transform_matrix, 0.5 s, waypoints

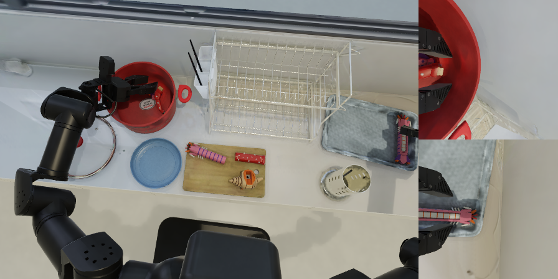R 552 -643 114, 50 -13 -85, -1 -99 15, 51. L 618 321 106, 59 -52 -61, -50 -84 23, 48. Camera 147 35 1019, 29 4 -96, 13 -99 0
right matrix: 0.865 -0.012 0.502 0.552 0.063 -0.989 -0.134 -0.643 0.498 0.148 -0.855 0.114; gripper: 0.051
left matrix: 0.635 -0.495 0.593 0.618 -0.164 -0.837 -0.523 0.321 0.755 0.235 -0.612 0.106; gripper: 0.048

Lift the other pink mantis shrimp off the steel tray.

right matrix: 0.823 -0.092 0.561 0.511 -0.076 -0.996 -0.052 -0.666 0.563 0.000 -0.826 0.083
left matrix: 0.632 -0.498 0.594 0.619 -0.166 -0.836 -0.524 0.321 0.757 0.232 -0.611 0.106
